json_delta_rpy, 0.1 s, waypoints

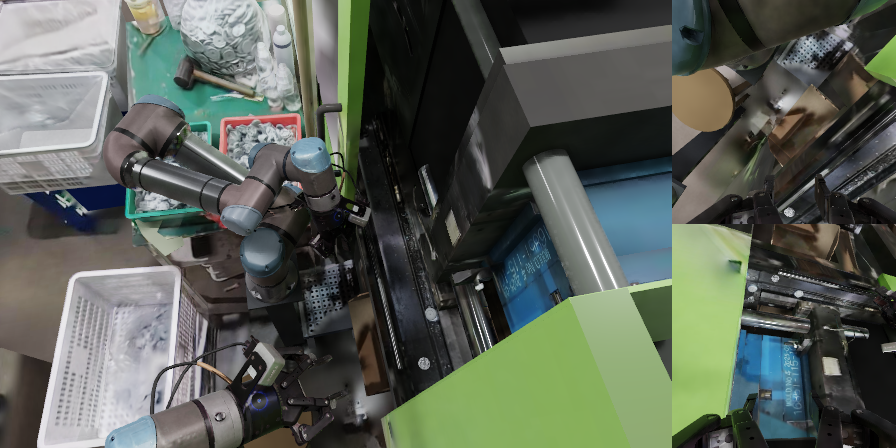R 116 -73 558, 84 22 -50, -26 97 0, 52. L 194 254 246, 15 -40 -90, 81 57 -11, 42. Camera 103 -173 1318, 8 43 -90, 98 -18 0

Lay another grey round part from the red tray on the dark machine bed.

{"right": {"rotation": {"roll": 0.1, "pitch": 0.1, "yaw": 0.3}}, "left": {"position": {"x": -60.7, "y": 79.2, "z": -0.5}, "rotation": {"roll": -0.9, "pitch": -1.7, "yaw": -2.8}}}
